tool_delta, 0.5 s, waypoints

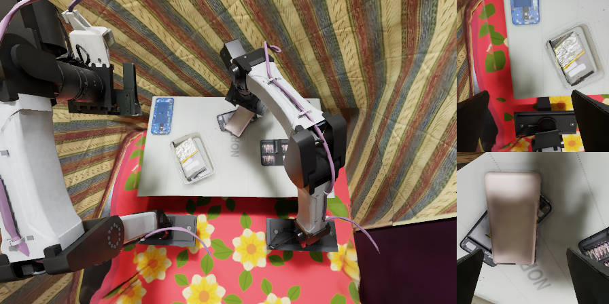R 54 618 358, 20 93 31, 87 -3 -49, 87. L -261 408 239, 2 88 47, 100 1 -7, 87. Camera 714, -2 95 30, 100 2 0

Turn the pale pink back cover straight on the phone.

R505486502500503503500
